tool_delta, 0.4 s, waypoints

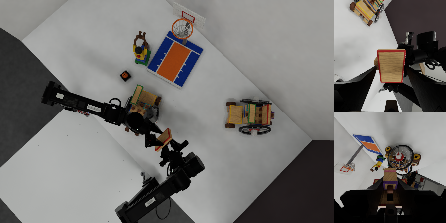R 0 1017 -20, -36 53 77, -65 44 -62, 31. L -28 986 -11, 76 48 -44, 10 -75 -65, 75. Camera 1233, 0 99 11, 100 0 0

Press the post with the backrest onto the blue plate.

R495501505494501480469 L511492461502503498501
